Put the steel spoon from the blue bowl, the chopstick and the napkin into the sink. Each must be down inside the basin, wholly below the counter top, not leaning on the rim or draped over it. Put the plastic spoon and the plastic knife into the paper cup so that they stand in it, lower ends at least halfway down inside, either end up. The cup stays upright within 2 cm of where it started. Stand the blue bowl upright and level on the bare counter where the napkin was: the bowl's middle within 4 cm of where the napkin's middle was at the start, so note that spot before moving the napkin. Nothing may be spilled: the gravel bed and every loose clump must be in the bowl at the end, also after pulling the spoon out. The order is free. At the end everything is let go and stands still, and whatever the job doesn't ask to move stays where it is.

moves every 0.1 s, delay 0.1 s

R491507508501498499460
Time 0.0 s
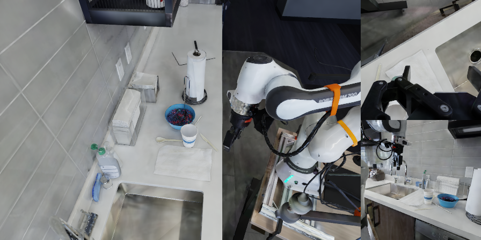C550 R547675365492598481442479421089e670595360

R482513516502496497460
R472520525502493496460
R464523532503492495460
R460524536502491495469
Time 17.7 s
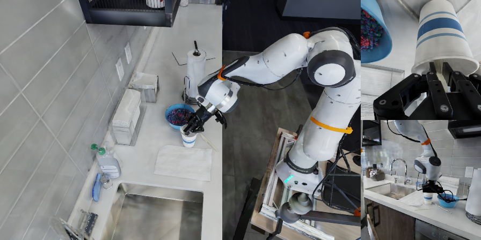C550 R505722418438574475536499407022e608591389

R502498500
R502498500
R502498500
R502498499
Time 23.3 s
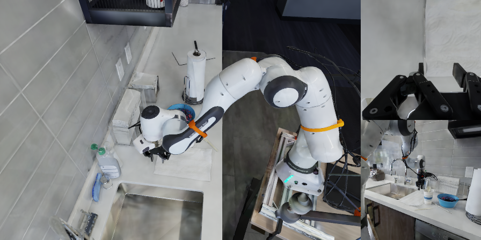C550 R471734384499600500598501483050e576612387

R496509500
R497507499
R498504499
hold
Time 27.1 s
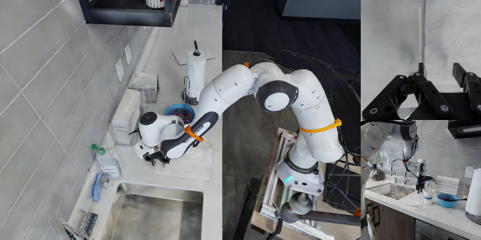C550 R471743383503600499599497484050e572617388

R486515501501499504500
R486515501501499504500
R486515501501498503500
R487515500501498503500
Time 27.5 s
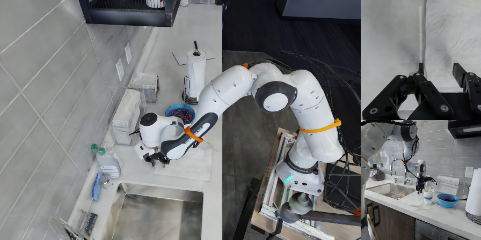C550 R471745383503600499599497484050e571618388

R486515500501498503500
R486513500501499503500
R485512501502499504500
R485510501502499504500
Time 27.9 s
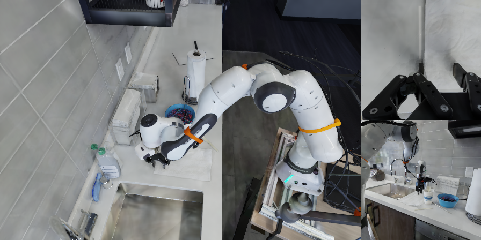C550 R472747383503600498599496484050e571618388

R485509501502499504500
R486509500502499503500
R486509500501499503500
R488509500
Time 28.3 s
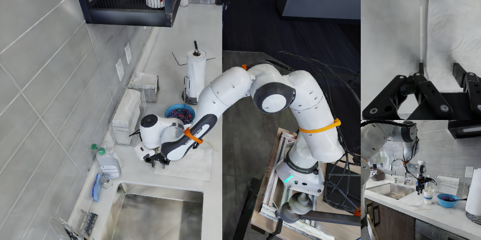C550 R470747383502600499599498485050e570619388

R491507500
R500500500500500500500
R500500500
hold
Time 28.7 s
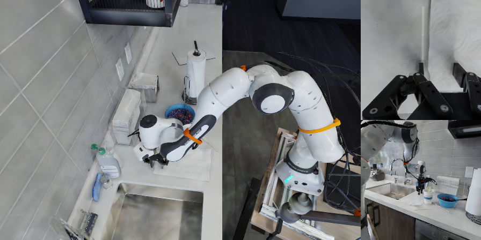C550 R469747383501600499599499485050e570620388

hold
R500500500500500500460
R500500500500500500460
R501500500500500500460
R502501499500500499462
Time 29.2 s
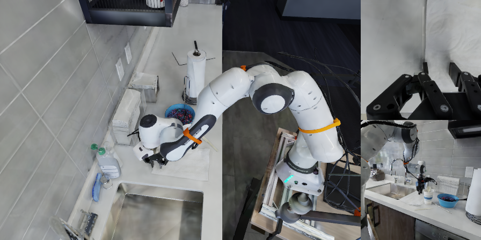C550 R468746383501600500599499485034e570620388

R504503499500500499471
R505503499500500499480
R505503498499500499490
R505503498499500499492
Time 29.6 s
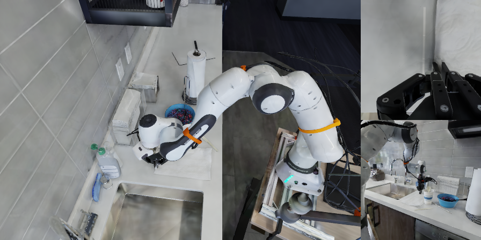C550 R468746383500600500599500486009e570620388

R505503499499501499492
R505503499499501499492
R505503499
R505503499
R505503499
R505503499
R505494498
R504486497
R504468490
R503450483
R501446471500501500492
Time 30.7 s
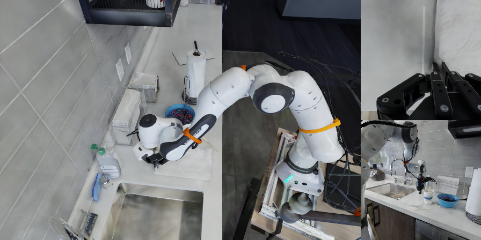C550 R468744381501600499599499486009e571618387

R500447463500501501492
R501458463500501502492
R502473460501501502492
R503484458501501502492
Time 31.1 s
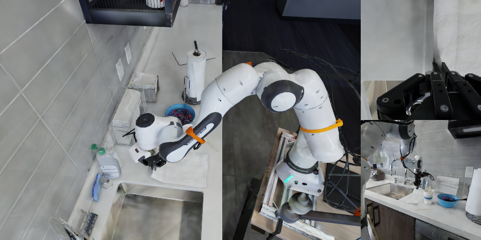C550 R467733370499600499599501487009e573614384

R504489461501501502492
R502490460501501504492
R499490459501501505492
R497490462501501506492
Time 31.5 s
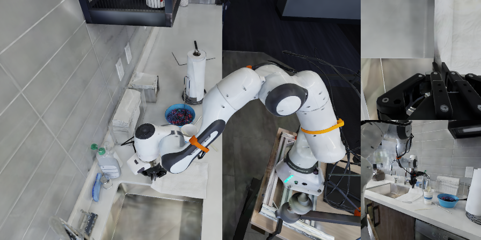C550 R467733357498600500599502487009e573614379

R497491460501501506492
R496492458501501506492
R496492461501501506492
R494493459501501506492
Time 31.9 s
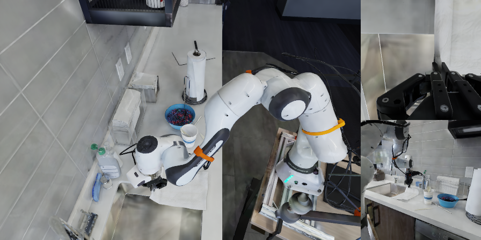C550 R468733344494600501599506487009e573614375

R493494457501501506492
R492495461500501506492
R490497459500501506492
R488497458500501506492
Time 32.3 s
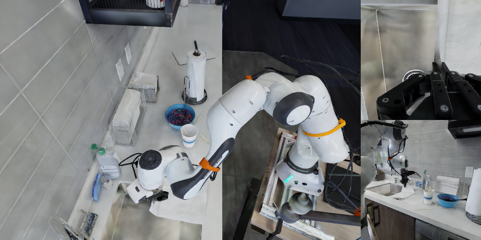C550 R468733331491600501599509488009e573615370

R486497461500501506492
R485508464501501507492
R484518468501501507492
R484523474501501507492
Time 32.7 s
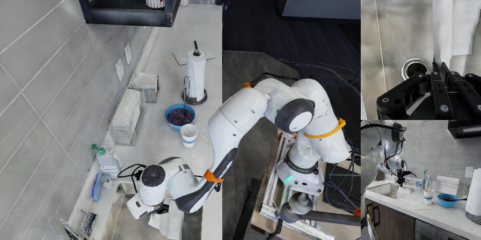C550 R468736320487599502598513488009e571617365

R484531483500501507492
R483536492500501507492
R483537498500501507492
R483539500500502507492
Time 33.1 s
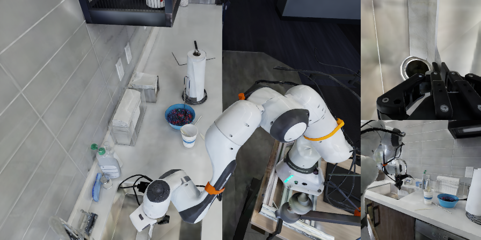C550 R468748316483599502598517489008e568624361

R483540499501502507492
R483539498501501507492
R483539497501501507492
R482539497500501507492
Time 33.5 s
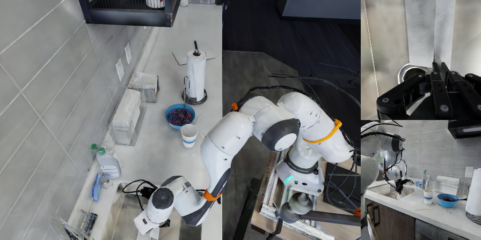C550 R467763316479598503597521488008e564631359

R482536498500501507492
R482524498500501506492
R482519498500501506492
R482514498500501506492
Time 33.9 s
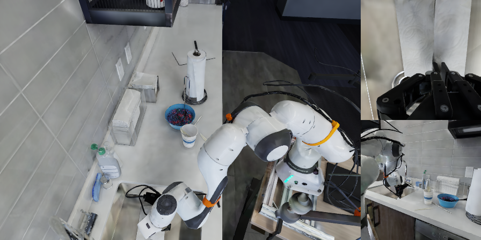C550 R467775316477597503597523488008e561639356

R482512498501501506492
R483510498501501506492
R484508498500501505492
R484505497500501505492
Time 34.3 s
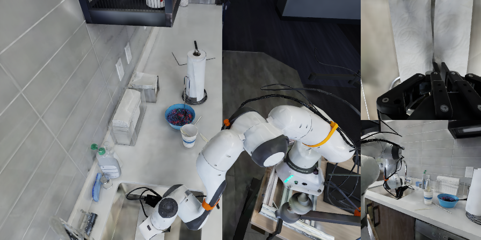C550 R466780316475597503596525488008e560643355

R485503498500501505492
R485502499500500505492
R485502499500500505492
R485501499500501504492
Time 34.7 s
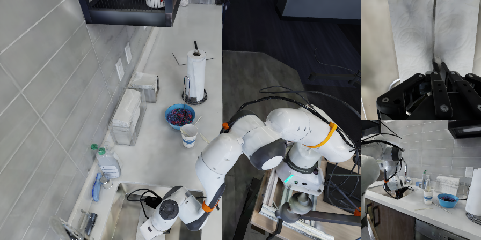C550 R466784316474596503596526488008e560646354

R485498499500501504492
R486495498500501504492
R486493498501501504492
R487492498501501504492
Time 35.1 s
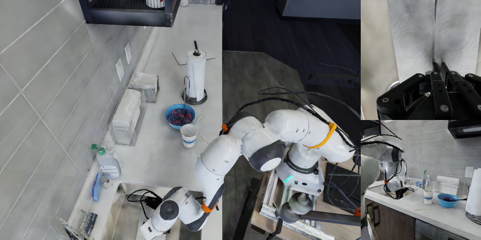C550 R465785316474596503596527488008e559648353

R487492498501500504492
R487492499500500504492
R489493499
R493496500
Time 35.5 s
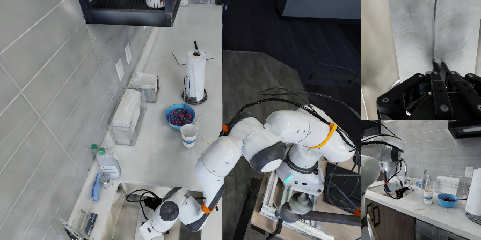C550 R463783316471596503595529488008e559648353

R496499500
R499500500
hold
R501501500500500499532
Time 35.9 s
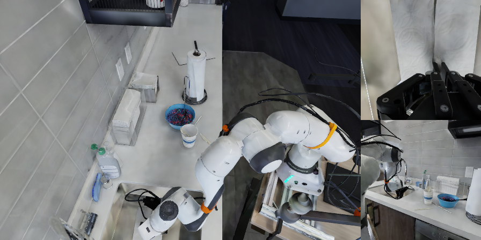C550 R462783316470595503595530488008e560648352

R501500500500500499532
R501500500500500499531
R501500500500500499522
R501500500500500499513
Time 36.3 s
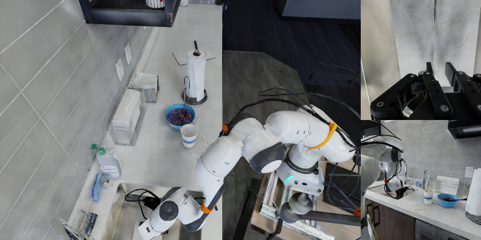C550 R462783316470595503595530488031e559648352

hold
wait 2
R500486501
R499472503501500499500
R500451511501500497500
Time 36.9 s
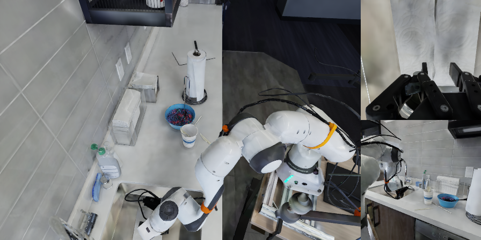C550 R461782315470595503594530488040e560646353

R503432520501500495500
R508420528501500493500
R515416534500499491500
R522420541499503489500
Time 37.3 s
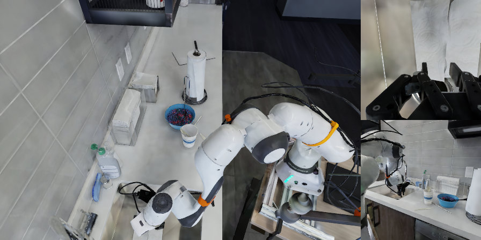C550 R457764320472596504595528486040e562637359

R527426545499506488500
R530439550498513489500
R531451553498518490500
R531466552498521491492
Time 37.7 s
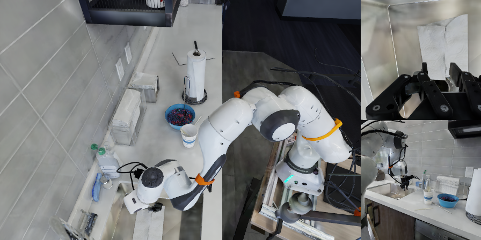C550 R458746333480598505595521477040e566624367

R530476550499524492492
R526485533499518494494
R524488533500520495500
R523488535500522496500
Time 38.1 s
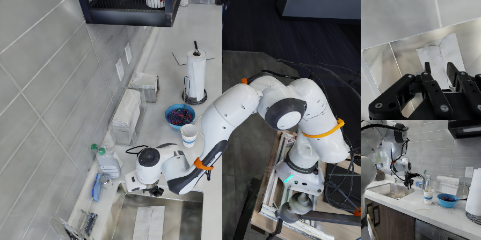C550 R462739346487599507590515459032e570618371

R523486542501526496500
R523483547501528496500
R523481549501529496500
R523481548501529496500
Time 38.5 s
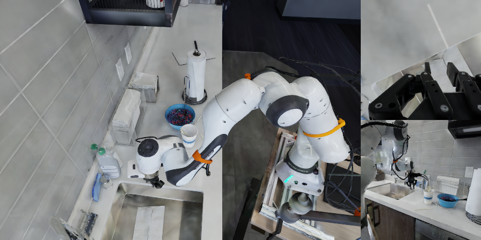C550 R465737360493599511576513436032e572615373

R523482547501529497500
R523482546501529497500
R523483545502529497500
R523483545502529497500
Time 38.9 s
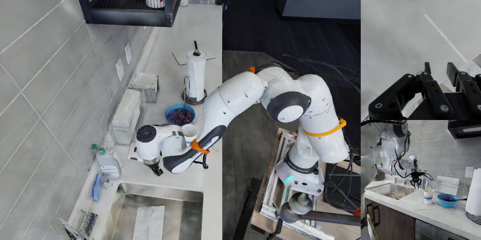C550 R468733375499599515555513418032e574613376

R522483544503529498500
R520483544503529498500
R520483543503529499500
R518483543503529499500
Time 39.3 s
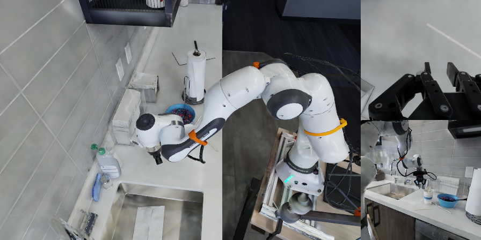C550 R471730390504598519531517406032e575611377

R517482543504529500500
R516482543504529500500
R515482542504528500500
R515483542504528500500
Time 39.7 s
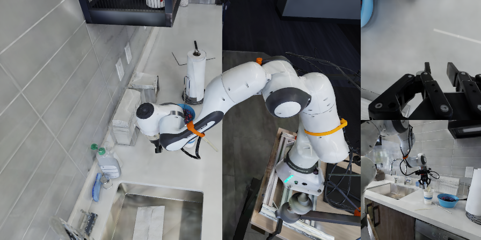C550 R474727402509597522507522403032e576611379

R515483542505528500500
R514483542505529501500
R513484542506529501500
R512485542506528502500
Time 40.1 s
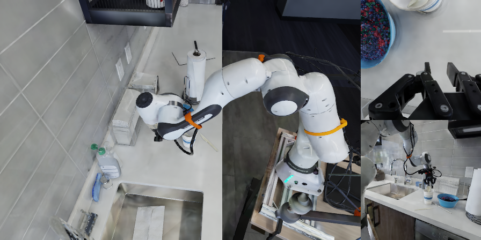C550 R478722418515595526478529407032e576611381

R511488542506527502500
R510491539506525501500
R507494530505520501500
R506503522504515500500
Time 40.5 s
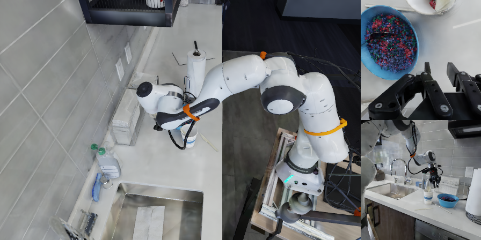C550 R481718431519594528456534417032e576611383

R506509516502511500500
R506513513502509500500
R506513511501507500500
R504510510501506500500
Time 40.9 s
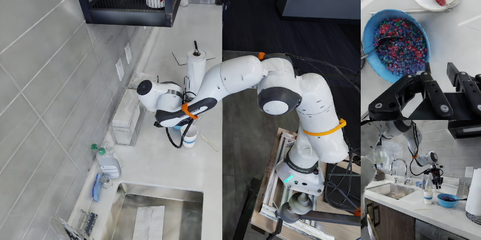C550 R482721435522593529449536422032e575612384

R502508509501505501500
R501507508501504501500
R501507508501504502500
R500507508501504502500
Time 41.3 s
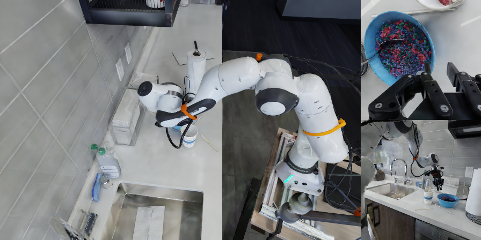C550 R484723437524593529446538424032e574614384

R499506507500503502500
R499505506
R498503504
R497502502
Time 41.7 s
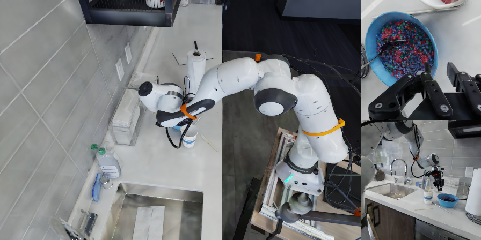C550 R485725439525592529445538426032e573614385

R497501501
R497501501
R498501501
R499502500
